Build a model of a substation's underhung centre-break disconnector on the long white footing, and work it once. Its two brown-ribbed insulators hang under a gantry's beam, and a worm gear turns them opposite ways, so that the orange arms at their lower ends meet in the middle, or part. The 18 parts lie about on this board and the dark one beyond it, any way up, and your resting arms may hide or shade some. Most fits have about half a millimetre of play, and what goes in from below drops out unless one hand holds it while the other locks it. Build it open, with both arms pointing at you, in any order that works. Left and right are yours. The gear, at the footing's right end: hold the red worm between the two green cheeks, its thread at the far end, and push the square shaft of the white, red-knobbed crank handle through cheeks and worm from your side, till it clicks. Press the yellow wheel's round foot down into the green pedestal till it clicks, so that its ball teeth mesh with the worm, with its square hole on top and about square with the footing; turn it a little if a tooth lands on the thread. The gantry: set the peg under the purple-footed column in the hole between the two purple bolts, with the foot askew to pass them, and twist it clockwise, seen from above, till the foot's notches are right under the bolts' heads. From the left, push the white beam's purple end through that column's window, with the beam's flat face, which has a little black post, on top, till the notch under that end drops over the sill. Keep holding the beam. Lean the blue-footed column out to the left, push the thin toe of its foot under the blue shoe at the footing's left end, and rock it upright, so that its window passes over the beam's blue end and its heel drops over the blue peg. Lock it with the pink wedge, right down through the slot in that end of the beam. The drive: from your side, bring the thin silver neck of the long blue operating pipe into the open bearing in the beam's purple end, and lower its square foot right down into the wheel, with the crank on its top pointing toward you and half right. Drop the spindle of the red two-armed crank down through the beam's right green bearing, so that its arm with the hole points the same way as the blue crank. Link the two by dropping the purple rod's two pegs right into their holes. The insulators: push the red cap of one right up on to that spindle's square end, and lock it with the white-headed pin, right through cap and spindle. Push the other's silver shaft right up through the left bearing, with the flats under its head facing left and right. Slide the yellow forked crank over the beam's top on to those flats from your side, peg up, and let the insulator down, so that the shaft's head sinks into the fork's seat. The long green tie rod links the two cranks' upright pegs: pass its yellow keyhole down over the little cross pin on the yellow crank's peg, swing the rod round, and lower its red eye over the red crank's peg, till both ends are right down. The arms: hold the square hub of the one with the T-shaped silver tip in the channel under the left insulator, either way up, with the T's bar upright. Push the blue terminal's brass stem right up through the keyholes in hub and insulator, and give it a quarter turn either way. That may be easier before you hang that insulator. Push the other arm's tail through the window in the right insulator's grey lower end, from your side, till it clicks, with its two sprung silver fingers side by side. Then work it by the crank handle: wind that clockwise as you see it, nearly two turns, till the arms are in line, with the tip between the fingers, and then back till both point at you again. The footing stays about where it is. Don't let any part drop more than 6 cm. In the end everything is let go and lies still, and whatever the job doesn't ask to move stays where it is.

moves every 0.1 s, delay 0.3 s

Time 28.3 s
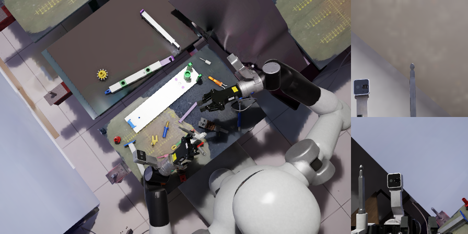C586 R523750279407503463473565571023e652779278 L521747251556435551515447416014e489799139

L504498495500502503490
L505498495500502502490
L502499497
hold
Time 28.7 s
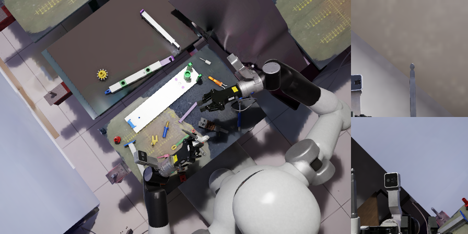C586 R523750279407503463473565571023e652779278 L523746249559436549514448415014e488799139

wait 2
R489510496503501499506
R479520492506501498506
R475521488507500499500
R484511492504500500500
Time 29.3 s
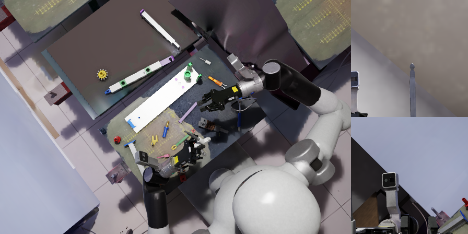C586 R521752279407505464475564573025e651780278 L523746248560436548513449415014e488798138

R484511492504500500500
R478518492507501499500
R474521489507500498500
R484511493504500499500
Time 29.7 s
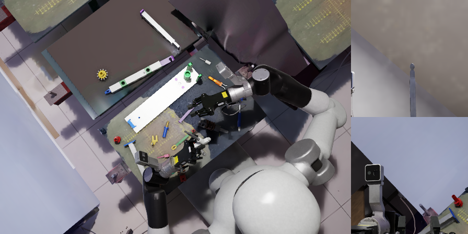C586 R513760276407510466477558578029e645783279 L523746248560436548513449415014e488798138

R484510493504500500500
R477518493507500499500
R473522489507500499500
R483511493504500500500
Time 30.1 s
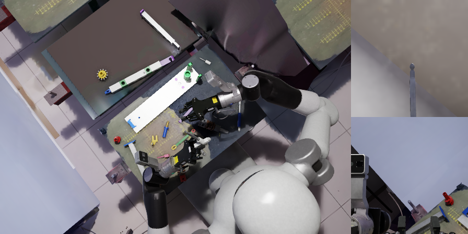C586 R505768273407515467479551583029e639786280 L523746248560436548513449415014e488798138

R484511492504500500500
R478518493507501499500
R474522488507500498500
R483512492504500499500
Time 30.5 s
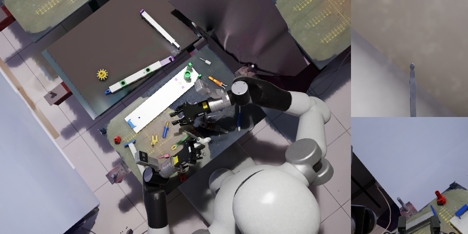C586 R497775271407519470481544588029e632790281 L523746248560436548513449415014e488798138

R483511493504500500500
R477518493506501499500
R474522488507500498500
R483511492504500500500
